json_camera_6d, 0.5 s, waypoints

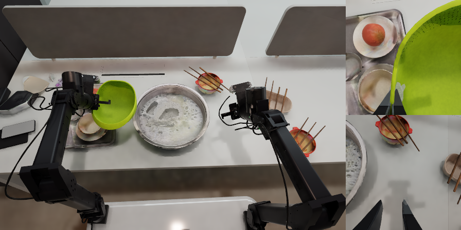R 255 -33 828, -6 -21 98, 97 -24 1, 26. L -323 -54 861, 1 -4 100, 100 9 -1, 3. Camera 915, 2 -53 -84
{"right": {"position": [0.255, -0.033, 0.828], "rotation": [-0.235, -0.948, -0.215, 0.970, -0.243, 0.011], "gripper": 0.026}, "left": {"position": [-0.323, -0.054, 0.861], "rotation": [0.089, -0.995, -0.042, 0.996, 0.090, -0.007], "gripper": 0.003}}

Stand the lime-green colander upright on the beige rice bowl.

{"right": {"position": [0.386, 0.018, 0.846], "rotation": [0.135, -0.986, -0.099, 0.981, 0.148, -0.129], "gripper": 0.026}, "left": {"position": [-0.438, -0.031, 0.891], "rotation": [0.049, -0.998, -0.040, 0.999, 0.048, 0.019], "gripper": 0.000}}
